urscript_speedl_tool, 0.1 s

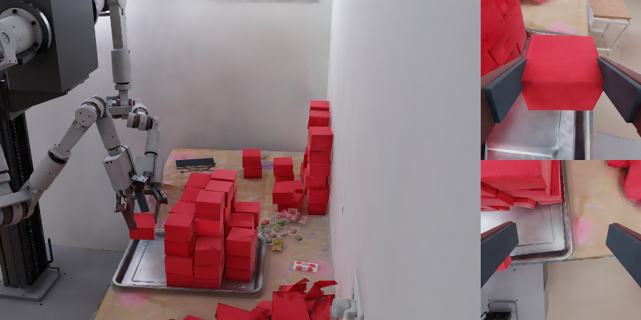R -255 782 1360, 25 97 -4, -21 2 -98, 78. L -274 870 1522, -3 60 -80, -100 -8 -2, 61. Camera 990, 0 41 91, 100 0 0

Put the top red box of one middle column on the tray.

speedl(in_tool([0.000, 0.000, 0.000, 0.00, 0.00, 0.00]), a=5) # right
rq_move(0) # right
speedl(in_tool([0.050, 0.003, 0.197, -0.05, 0.33, 0.25]), a=5) # left
rq_move(68) # left
